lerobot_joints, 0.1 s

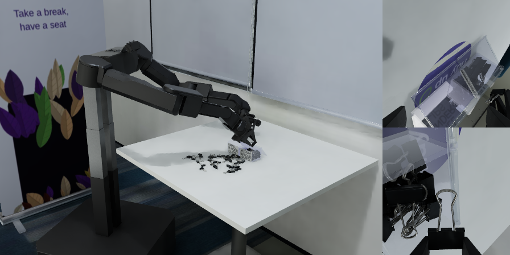R joints -74 -4 99 -36 13 30 -2, 658 80 82, 54 42 -73, 45 59 67, 24. L joints 45 -29 -29 49 113 35 -58, 598 263 58, 40 -72 -56, 62 -24 75, 60. Camera 987 -1670 802, -32 88 -34, 94 34 0
{"right_j1.pos": -74.0, "right_j2.pos": -3.8, "right_j3.pos": 98.7, "right_j4.pos": -35.7, "right_j5.pos": 12.9, "right_j6.pos": 29.9, "right_j7.pos": -2.5, "right_grip.pos": 24, "left_j1.pos": 45.0, "left_j2.pos": -29.4, "left_j3.pos": -28.6, "left_j4.pos": 49.4, "left_j5.pos": 113.1, "left_j6.pos": 35.2, "left_j7.pos": -58.1, "left_grip.pos": 60}

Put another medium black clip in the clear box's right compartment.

{"right_j1.pos": -72.9, "right_j2.pos": -6.1, "right_j3.pos": 99.5, "right_j4.pos": -31.2, "right_j5.pos": 13.8, "right_j6.pos": 28.4, "right_j7.pos": -4.9, "right_grip.pos": 19, "left_j1.pos": 45.0, "left_j2.pos": -29.4, "left_j3.pos": -28.6, "left_j4.pos": 49.4, "left_j5.pos": 113.1, "left_j6.pos": 35.2, "left_j7.pos": -58.1, "left_grip.pos": 61}
